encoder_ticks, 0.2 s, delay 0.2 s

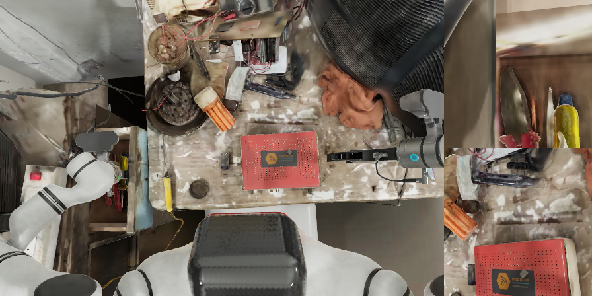R joints 13 42 -135 -106 133 45 -6, 206 -208 138, 4 61 -79, -5 -79 -61, 59. L joints -13 -72 138 100 139 71 -230, 199 410 -26, 1 26 -97, -1 -97 -26, 35. Camera 154 -16 855, 13 12 -98, -4 -99 -13
2201,2523,511,846,3560,2561,1981,59,1899,1227,3615,3184,3628,2859,-574,35

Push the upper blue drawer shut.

2201,2523,511,846,3560,2561,1981,60,1896,1269,3590,3247,3593,2897,-584,37
